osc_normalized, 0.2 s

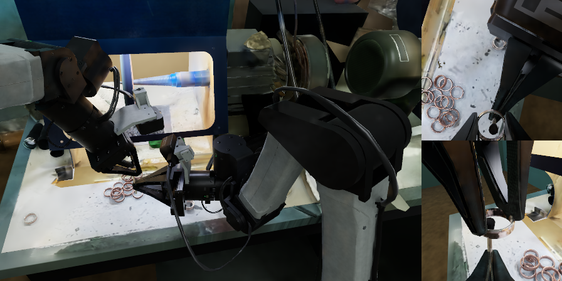R 291 40 108, 18 98 -10, 97 -20 -13, 2. L 302 49 152, 7 -47 -88, -94 -33 10, 22. Camera -78 -2 564, 72 -17 -68, -16 -98 7

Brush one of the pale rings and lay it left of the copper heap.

[-0.011, 0.015, 0.010, 0.002, -0.005, 0.008, 1.00, 0.000, 0.000, 0.000, 0.000, 0.000, 0.000, 1.00]
